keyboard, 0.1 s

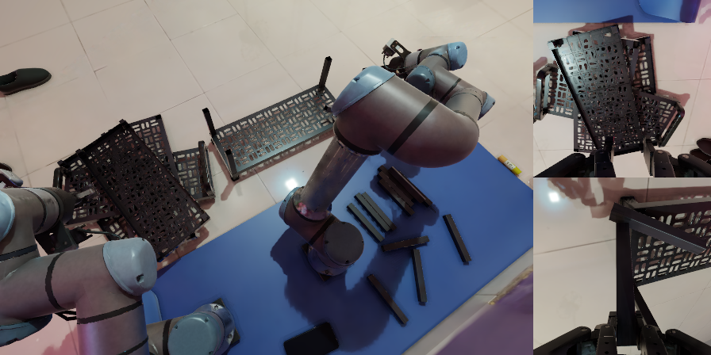R 378 792 768, -55 70 46, -82 -35 -45, 22. L -423 581 190, -25 89 38, -86 -3 -50, 36. Camera 1003, 0 92 40, 100 0 0

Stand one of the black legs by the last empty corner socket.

R> f1 x21
